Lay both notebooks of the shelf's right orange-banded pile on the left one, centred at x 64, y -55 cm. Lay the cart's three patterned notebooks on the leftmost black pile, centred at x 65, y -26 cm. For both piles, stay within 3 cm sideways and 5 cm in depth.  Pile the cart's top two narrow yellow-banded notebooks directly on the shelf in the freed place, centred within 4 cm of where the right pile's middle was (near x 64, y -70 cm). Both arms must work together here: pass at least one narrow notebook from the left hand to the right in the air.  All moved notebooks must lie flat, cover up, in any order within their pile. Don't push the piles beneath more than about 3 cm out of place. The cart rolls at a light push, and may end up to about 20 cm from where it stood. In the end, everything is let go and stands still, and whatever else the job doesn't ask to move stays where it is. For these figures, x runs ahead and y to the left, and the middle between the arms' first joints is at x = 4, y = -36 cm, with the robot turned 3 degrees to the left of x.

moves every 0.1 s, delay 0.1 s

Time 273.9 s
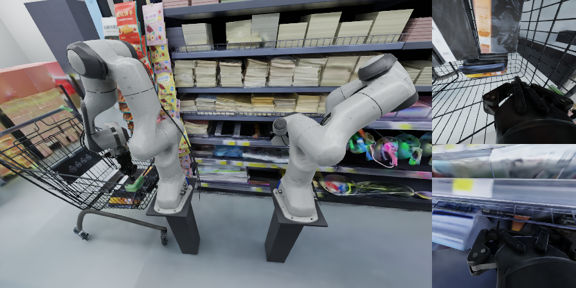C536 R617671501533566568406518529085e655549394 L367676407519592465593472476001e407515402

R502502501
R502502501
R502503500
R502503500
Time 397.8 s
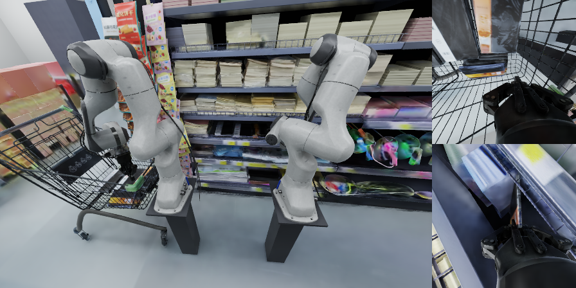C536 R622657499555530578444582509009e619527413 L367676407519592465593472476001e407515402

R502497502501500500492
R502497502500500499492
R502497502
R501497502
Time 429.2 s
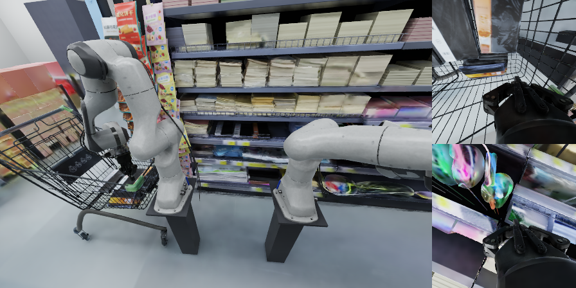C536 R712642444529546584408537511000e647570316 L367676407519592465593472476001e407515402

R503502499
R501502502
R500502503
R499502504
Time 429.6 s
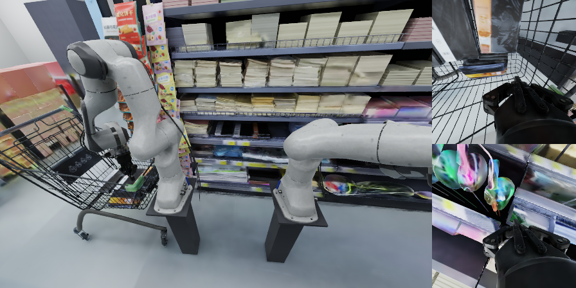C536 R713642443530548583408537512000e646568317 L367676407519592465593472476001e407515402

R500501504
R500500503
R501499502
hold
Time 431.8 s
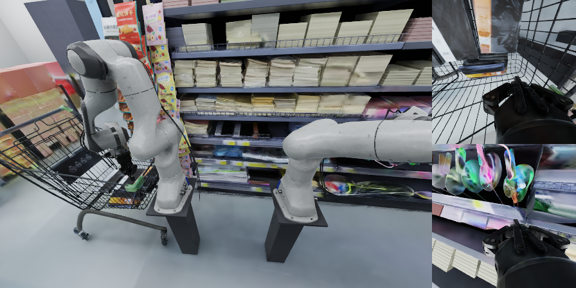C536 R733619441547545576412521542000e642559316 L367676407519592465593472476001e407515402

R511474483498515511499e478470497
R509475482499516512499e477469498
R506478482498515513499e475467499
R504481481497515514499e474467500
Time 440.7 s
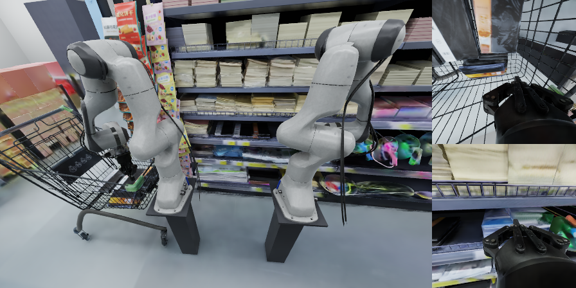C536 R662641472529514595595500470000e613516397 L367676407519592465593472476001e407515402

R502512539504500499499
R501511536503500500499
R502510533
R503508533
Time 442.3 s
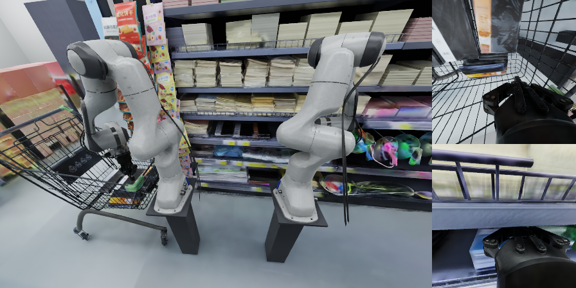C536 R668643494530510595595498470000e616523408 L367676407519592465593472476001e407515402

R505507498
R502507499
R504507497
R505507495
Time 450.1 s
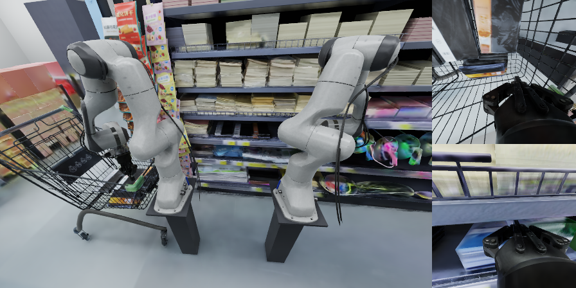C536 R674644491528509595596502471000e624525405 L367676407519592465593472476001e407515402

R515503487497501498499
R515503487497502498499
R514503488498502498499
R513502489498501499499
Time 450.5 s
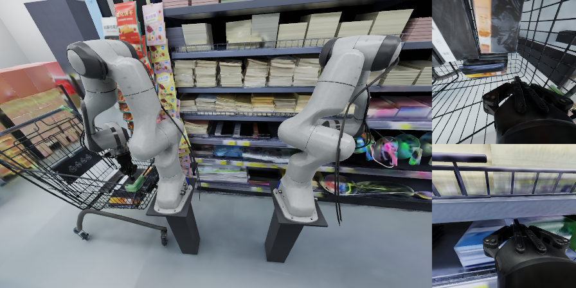C536 R675644490529509595596502471000e624525404 L367676407519592465593472476001e407515402

R512502490
R511502491
R511502491
R511502491
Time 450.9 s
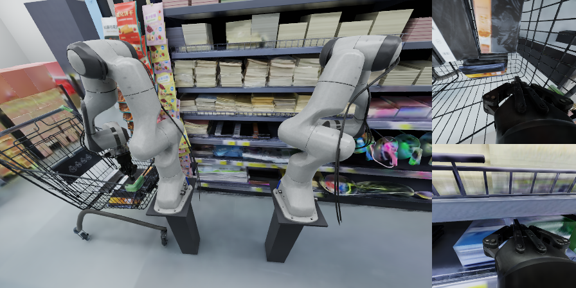C536 R675644489528509595596502471000e625525404 L367676407519592465593472476001e407515402

R510502492
R508502495
R504501499
R500501502
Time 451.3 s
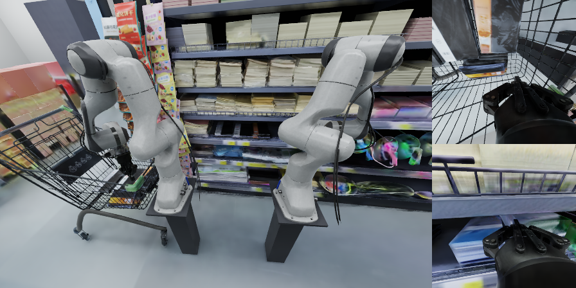C536 R678645487530510595595501470000e626525403 L367676407519592465593472476001e407515402

R498500504
R498500504
R498499504
R498499503
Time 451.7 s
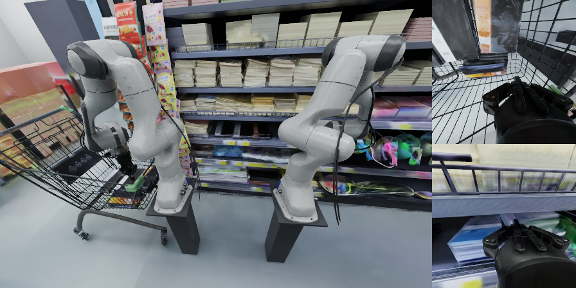C536 R678645487530511595595501470000e626525403 L367676407519592465593472476001e407515402

R498499503
R497499502
R497499501
R497499501
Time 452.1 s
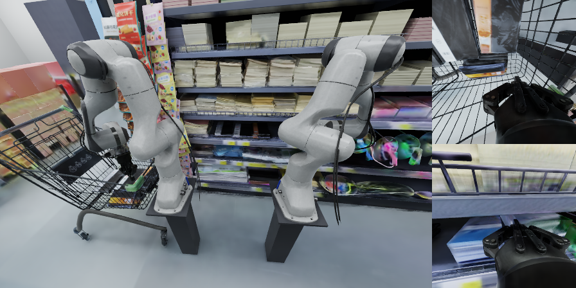C536 R678645488529511595596501470000e626525403 L367676407519592465593472476001e407515402

R497500500
R497500500
R494500497
R491500493
R490500483
R490499473
R499497465
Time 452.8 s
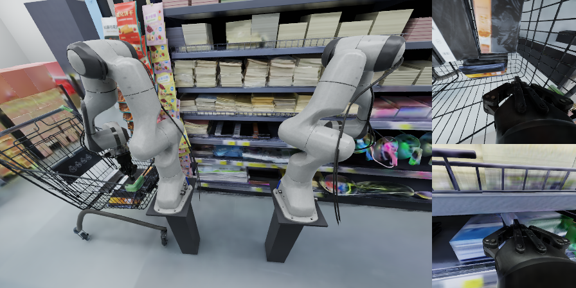C536 R677647486529512595595500470000e626525402 L367676407519592465593472476001e407515402

R507494461501498499499
R521494466501495499499
R531495474502493500499
R537496483502492501499
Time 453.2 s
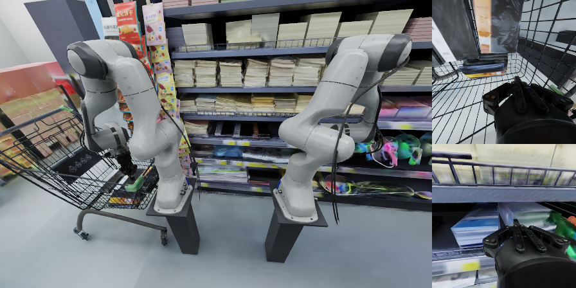C536 R683647475527514595596497473000e629525399 L367676407519592465593472476001e407515402

R541500491503491503499
R543505495503490503499
R542510497503490504499
R543513498503489504499
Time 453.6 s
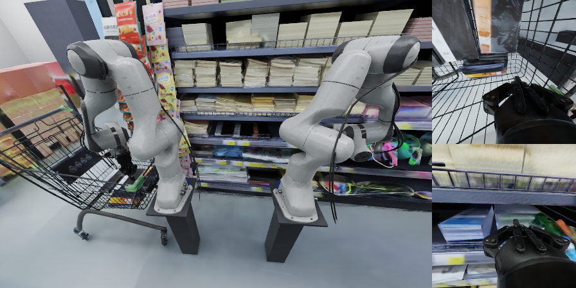C536 R697646472521513597598496480000e635528398 L367676407519592465593472476001e407515402

R544514498503489504499
R543514499504489504499
R543513500504489504499
R543514500504488504499
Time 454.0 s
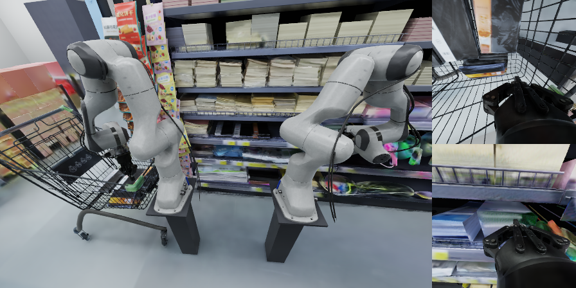C536 R709647471514512598599496486000e642535399 L367676407519592465593472476001e407515402

R541513500504488504499
R537513501503489505499
R531512502503491505499
R525511503502491505499
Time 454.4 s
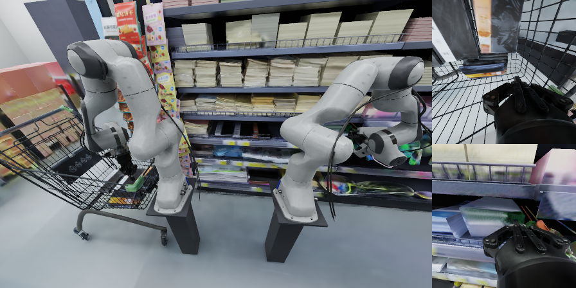C536 R722649471508510599600496492000e649543399 L367676407519592465593472476001e407515402

R514509503502493504499
R510508503502493504499
R507506502502493504499
R506505501502494505499
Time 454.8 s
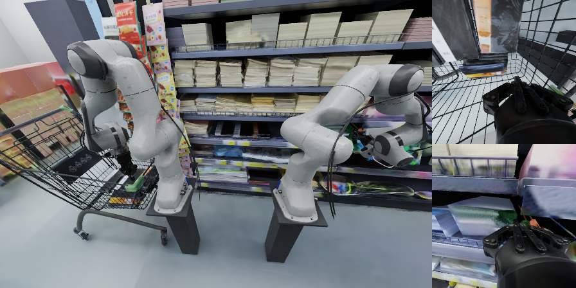C536 R728651472505509599600496495000e653549400 L367676407519592465593472476001e407515402

R505505500501494505499
R504505499501494505499
R503505499501494504499
R503505500502494504499
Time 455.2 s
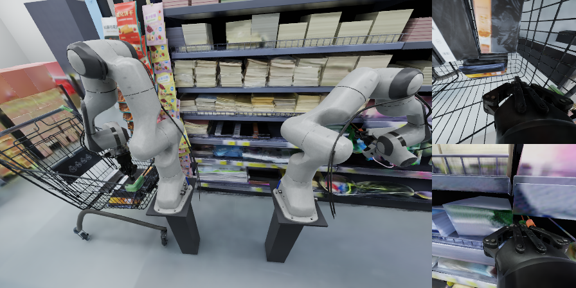C536 R732651472504509600600496496000e654551400 L367676407519592465593472476001e407515402

R501505499502494504499
R498505499501494505499
R495505499501495505499
R493504499501495505499
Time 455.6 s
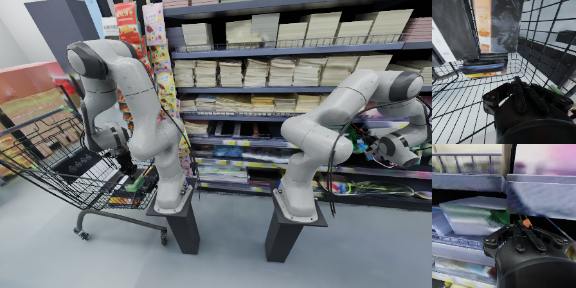C536 R734651473503508600600496497000e655554400 L367676407519592465593472476001e407515402

R492503498501495505499
R492503498501495505499
R494503498500496503499
R496503499500498502499
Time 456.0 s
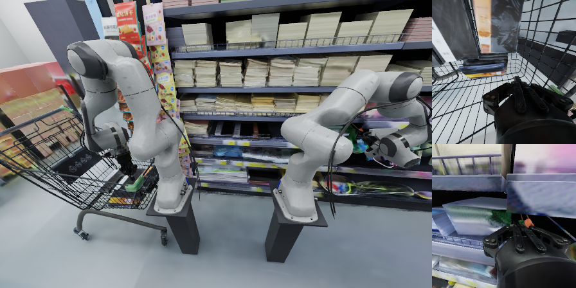C536 R733652472500507600600499500000e656555400 L367676407519592465593472476001e407515402

R498502500
hold
hold
hold
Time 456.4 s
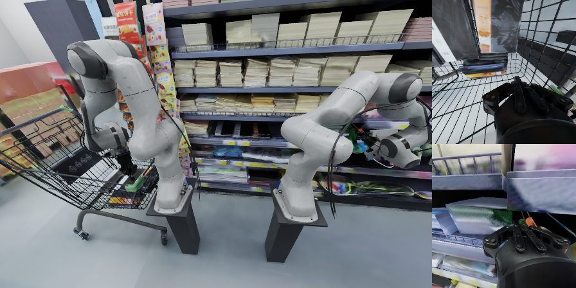C536 R733652472499507600600500501000e656556400 L367676407519592465593472476001e407515402

hold
R502500508
R505500515
R507501521
R508502525
R509504525
R510506524
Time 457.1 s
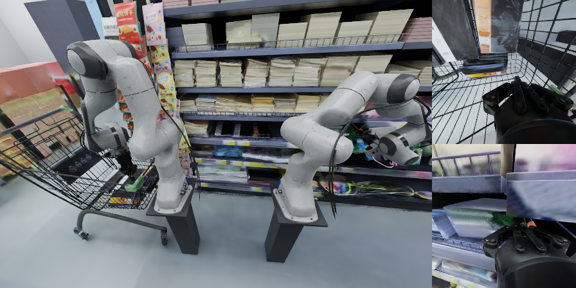C536 R732651478496507600600500504000e656557402 L367676407519592465593472476001e407515402

R510506523499504500499
R510506522499504500499
R508505522500504500499
R506505526500504500499
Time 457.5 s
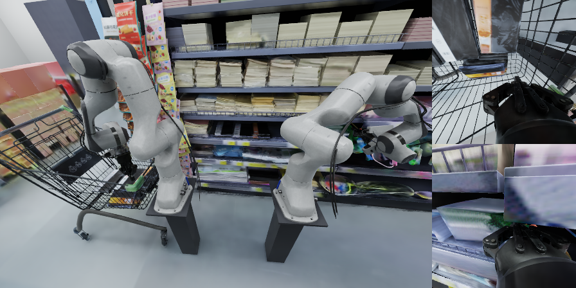C536 R733651481495507600600500505000e656558403 L367676407519592465593472476001e407515402

R505505527500504500499
R503505527500504500499
R501505528500504500499
R499505528500504500499
R497505528500504500499
R495505528500504500499
R493505526499504500499
R492505525499504500499
R490505524499505500499
R488505523499505500499
R487505522499504500499
R485505521499504499499
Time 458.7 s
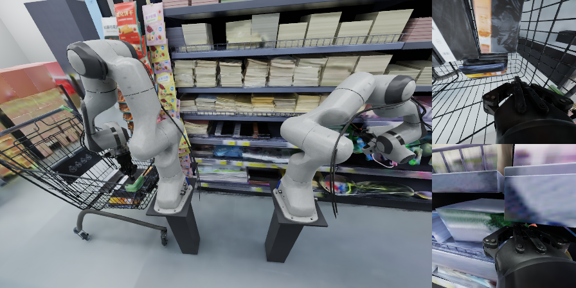C536 R733651481497506600600501503000e656558403 L367676407519592465593472476001e407515402

R484505520498504499499
R482505519498504499499
R480505518498503498499
R479505516498503498499
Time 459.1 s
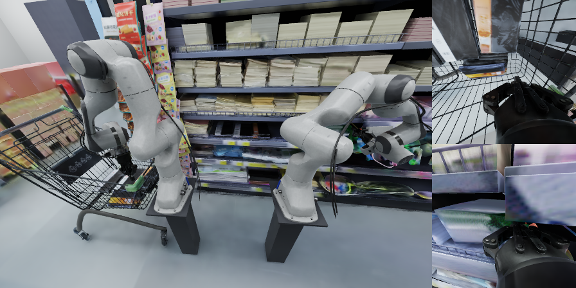C536 R733651481499506600600502501000e655557403 L367676407519592465593472476001e407515402

R477505515498503498499
R476505514498502498499
R476505513498502498499
R476504512498502497499
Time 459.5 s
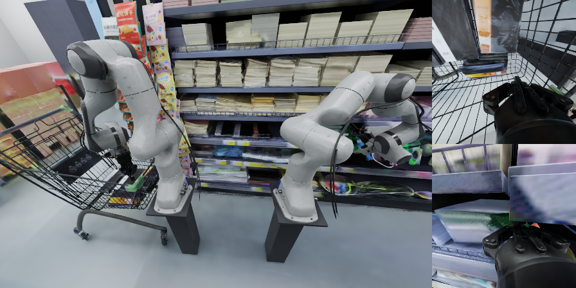C536 R731651481500505600600503500001e655556404 L367676407519592465593472476001e407515402

R477504511498503497499
R477504510498503497499
R478504509498503498499
R478504507498503498499
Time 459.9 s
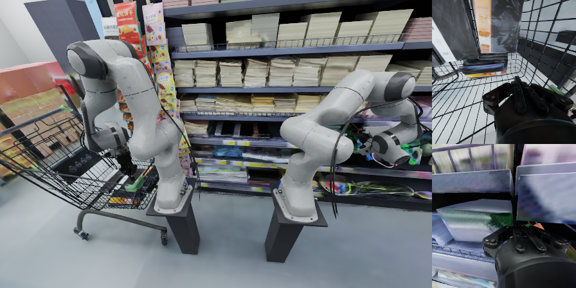C536 R729652481500505600600502499001e654555404 L367676407519592465593472476001e407515402

R479504506498503498499
R480503505498503498499
R481503504498503497499
R481502503498503497499
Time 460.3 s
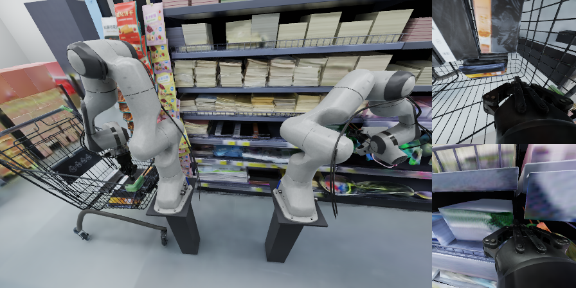C536 R727652481501505600600503499001e653554404 L367676407519592465593472476001e407515402

R481502502498504497499
R484499501498504497499
R489497500498504497499
R493496500498504497499
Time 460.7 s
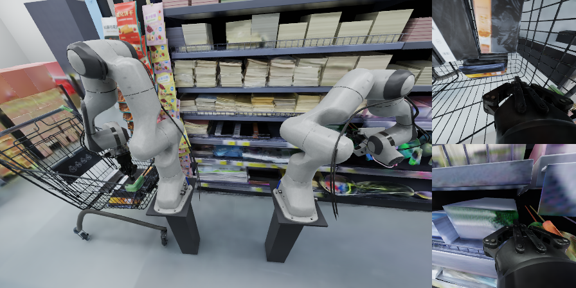C536 R723654481500506600600503500001e653553404 L367676407519592465593472476001e407515402

R495496500498504497499
R496497500498504497499
R496498500498504497499
R496498500498504497499
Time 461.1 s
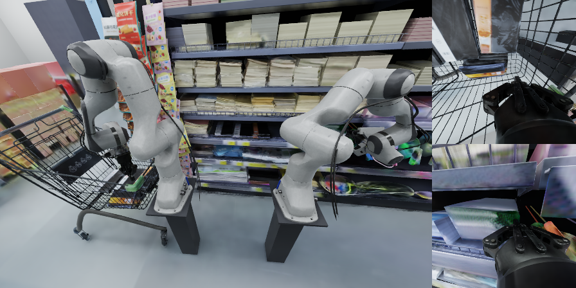C536 R723653481500506600600502499001e652552404 L367676407519592465593472476001e407515402

R497497500499504498499
R498497500500503499499
R500498500
hold
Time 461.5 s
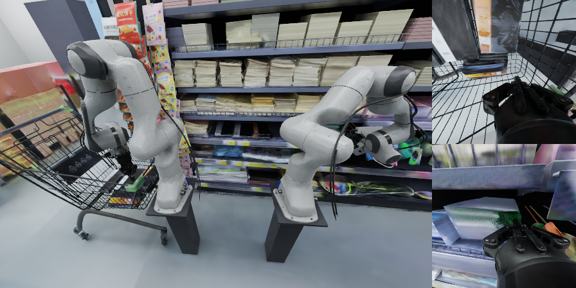C536 R721652481503507600600500497001e651550404 L367676407519592465593472476001e407515402

R502500499
R502501499
R502501499
R502501499
R502501499
R502501499
R502501500
hold
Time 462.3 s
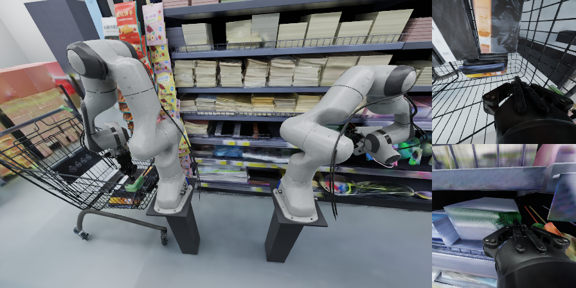C536 R722652481504507600600500496001e651549403 L367676407519592465593472476001e407515402

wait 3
R505501497
R510501493500498500499
R516501492
R519502493
R519503496500497501499
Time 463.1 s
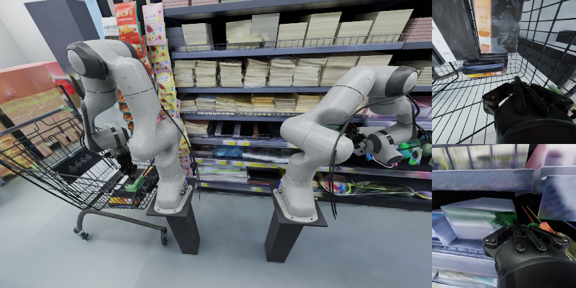C536 R726652479506507600600499494001e652550403 L367676407519592465593472476001e407515402

R518504500499496502499
R512504506499496502499
R508504512499496502499
R504505516499496503499
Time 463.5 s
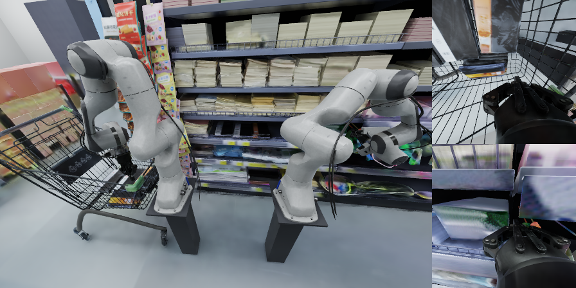C536 R731652480506506600600498494001e654553402 L367676407519592465593472476001e407515402

R502505518499496503499
R500505519498496503499
R500506519498497502499
R500506518497498502499
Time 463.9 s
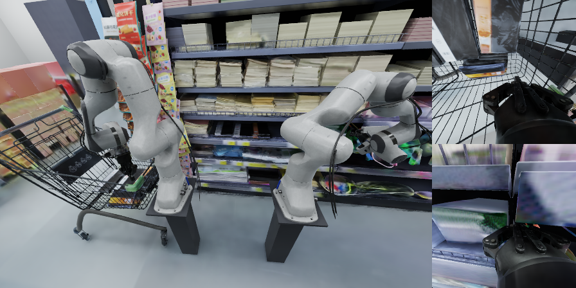C536 R732652483504505600600498496001e654555403 L367676407519592465593472476001e407515402

R500506516497498502499
R500505514498499503499
R500505513498499503499
R500505513498500503499
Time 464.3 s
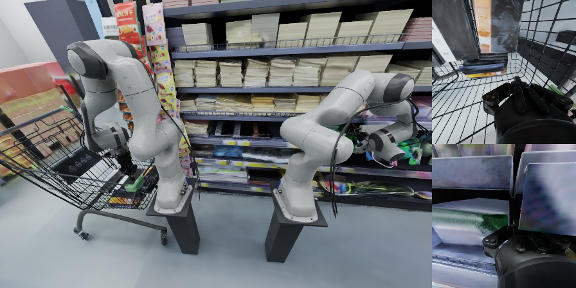C536 R732652487503505600600498497001e654556404 L367676407519592465593472476001e407515402

R500505513498500503499
R500504511498500502499
R500504509498499502499
R500504507498499502499
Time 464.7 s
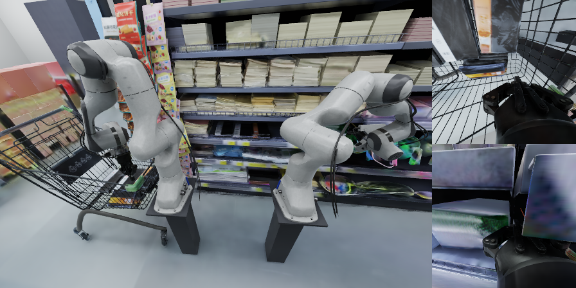C536 R732652488503505600600498497001e654556405 L367676407519592465593472476001e407515402

R500505506498499502499
R500505505498499503499
R499505505498500503499
R500504504498500502499
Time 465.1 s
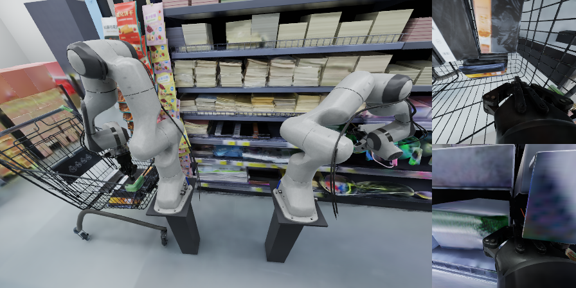C536 R732652489503505600600499497001e654557405 L367676407519592465593472476001e407515402

R500503503
R500502501
hold
hold
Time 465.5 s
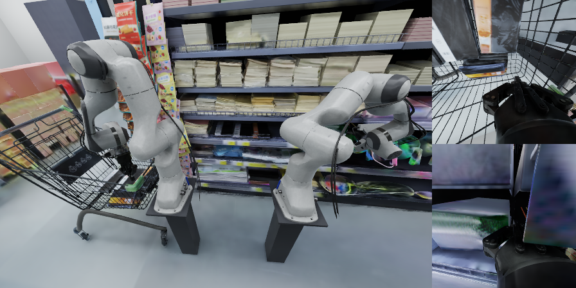C536 R732653490503507600600500497001e654557406 L367676407519592465593472476001e407515402

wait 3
R497499500
R495499500
R492499501
R490499501
R488499501
R486499500
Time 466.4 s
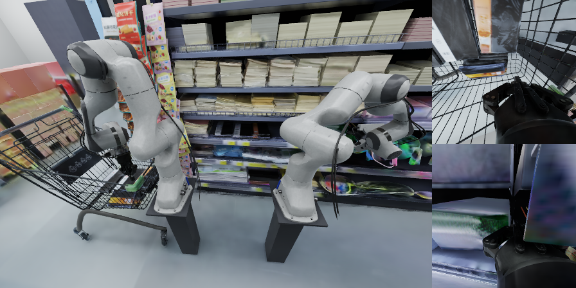C536 R732653490503507600600501497001e654557407 L367676407519592465593472476001e407515402

R484499500
R482498499
R481498498
R480498497
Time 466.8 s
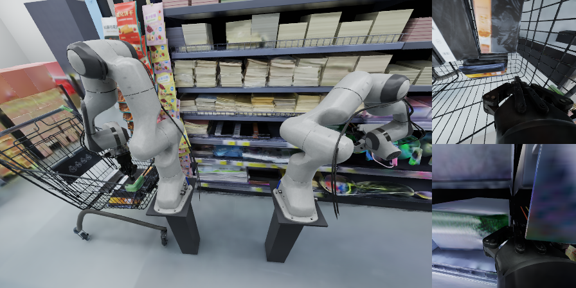C536 R732654490504507600600501496000e654557407 L367676407519592465593472476001e407515402

R479497496
R478497495
R477497494
R477496494
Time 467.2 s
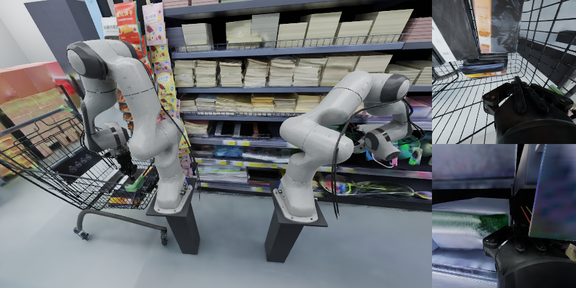C536 R731654490504507600600502496000e653557407 L367676407519592465593472476001e407515402

R477496493
R476496493
R476495493
R476495492
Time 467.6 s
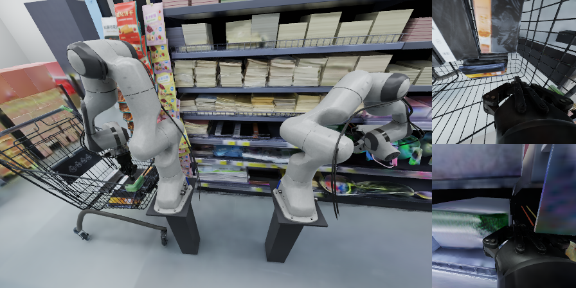C536 R730654489505507600600502495000e653556407 L367676407519592465593472476001e407515402

R476494492500499498499
R476494492
R476494492
R477494492
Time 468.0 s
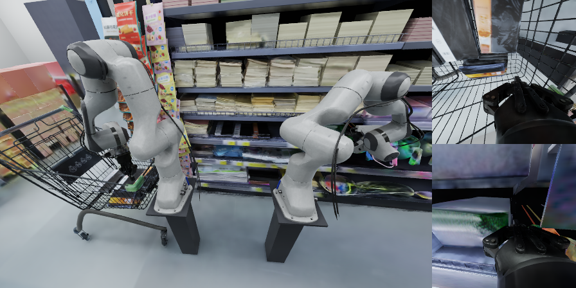C536 R728655488505508600600503495000e653555406 L367676407519592465593472476001e407515402

R477493492500499497499
R477493492501498497499
R478493493501498497499
R480493495501498498499
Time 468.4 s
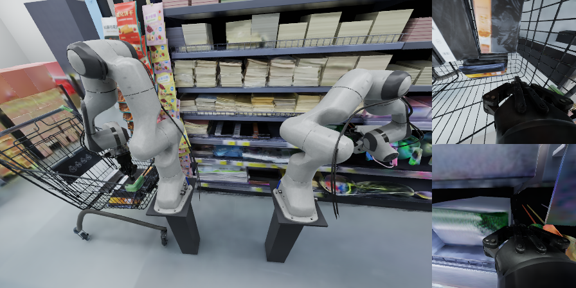C536 R727655487506508600600502494000e652554406 L367676407519592465593472476001e407515402

R480493495501498498499
R481493496501498498499
R481493496501498498499
R482493496
